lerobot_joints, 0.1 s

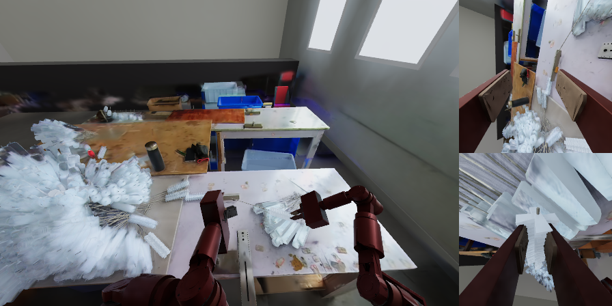R joints 137 -87 -57 -57 19 105 78, 520 -297 63, 13 61 -78, -98 19 -2, 14. L joints 46 111 -12 -101 26 109 14, 433 30 299, 87 -10 -49, -50 -18 -85, 48. Base. Camera 124 1 749, 79 1 -61, 0 -100 -1
{"right_j1.pos": 137.2, "right_j2.pos": -86.7, "right_j3.pos": -56.9, "right_j4.pos": -57.4, "right_j5.pos": 18.8, "right_j6.pos": 104.6, "right_j7.pos": 77.6, "right_grip.pos": 19, "left_j1.pos": 45.7, "left_j2.pos": 110.9, "left_j3.pos": -11.9, "left_j4.pos": -101.4, "left_j5.pos": 26.0, "left_j6.pos": 109.4, "left_j7.pos": 13.8, "left_grip.pos": 65, "forward.pos": 0.0, "left.pos": 0.0, "turn_left.pos": 0.0}

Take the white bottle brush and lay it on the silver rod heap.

{"right_j1.pos": 137.2, "right_j2.pos": -86.7, "right_j3.pos": -56.9, "right_j4.pos": -57.0, "right_j5.pos": 18.8, "right_j6.pos": 104.2, "right_j7.pos": 77.4, "right_grip.pos": 0, "left_j1.pos": 45.7, "left_j2.pos": 110.9, "left_j3.pos": -11.9, "left_j4.pos": -101.4, "left_j5.pos": 26.0, "left_j6.pos": 109.4, "left_j7.pos": 13.8, "left_grip.pos": 64, "forward.pos": 0.0, "left.pos": 0.0, "turn_left.pos": 0.0}
